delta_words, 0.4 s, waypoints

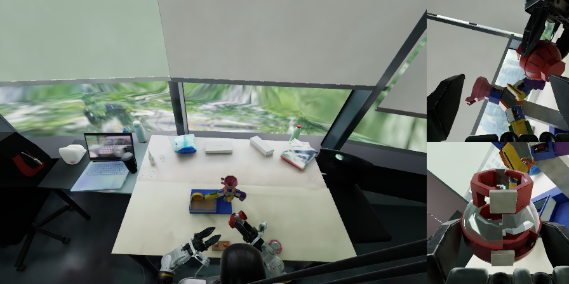R 116 878 348, -66 -13 74, 41 76 50, 66. L 16 841 288, 86 -27 43, 31 95 -2, 76. Camera 1016, 0 71 70, 100 0 0

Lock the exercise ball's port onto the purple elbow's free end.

R right 37 down 36 away 25 tipaway 2 cw 17 tipright 23 close 41 L right 0 tipaway 0 open 1
